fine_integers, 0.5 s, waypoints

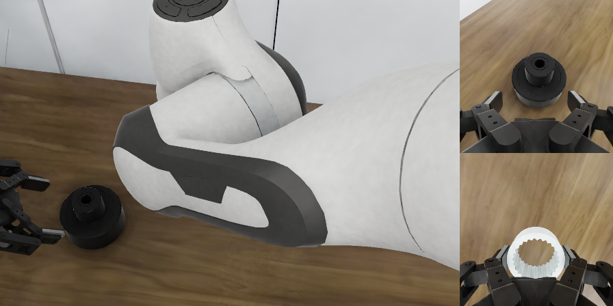R 457 110 133, 3 0 -100, -94 -33 -3, 65. L 425 335 68, 35 -59 -73, -86 -51 0, 85. Camera 53 23 793, 57 7 -82, 13 -99 0
45724,10989,13266,-25456,18102,-330,6471,42462,33545,6834,22792,-13006,9074,8462

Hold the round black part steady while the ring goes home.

48273,23879,12374,-27185,15782,46,4022,43076,34061,2607,21533,-12362,10504,8471
